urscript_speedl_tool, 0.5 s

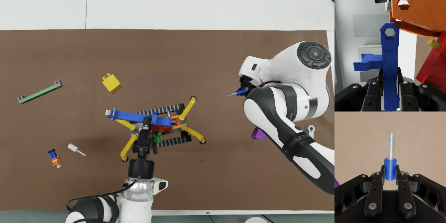R 312 684 162, 0 100 0, -31 0 95, 22. L -59 533 28, 10 11 99, -1 99 -11, 21. Camera 748, 0 99 11, 100 0 0

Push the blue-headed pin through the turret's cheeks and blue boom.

speedl(in_tool([0.000, 0.000, 0.000, 0.00, 0.00, 0.00]), a=5) # right
rq_move(254) # right
speedl(in_tool([0.010, 0.004, -0.020, 0.09, -0.29, 0.00]), a=5) # left
rq_move(255) # left
